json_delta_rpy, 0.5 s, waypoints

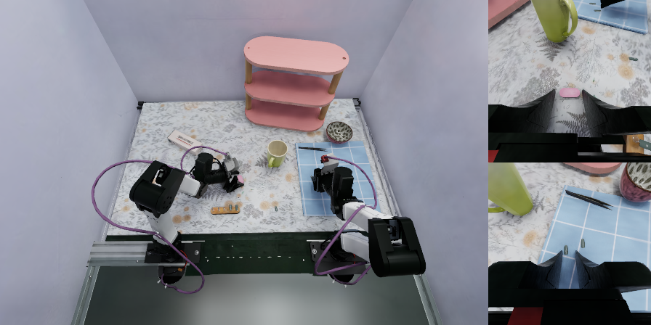R 293 -263 35, 85 21 -48, 25 -97 1, 27. L 301 59 19, 30 -88 -36, -94 -33 1, 58. Camera -177 29 949, 51 1 -86, 0 -100 -1

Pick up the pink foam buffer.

{"right": {"position": {"x": 0.8, "y": 4.8, "z": -11.3}, "rotation": {"roll": 1.0, "pitch": -1.4, "yaw": 1.5}}, "left": {"position": {"x": 0.1, "y": -0.1, "z": -0.1}, "rotation": {"roll": -0.1, "pitch": 0.0, "yaw": 0.0}, "grip": 0.65}}
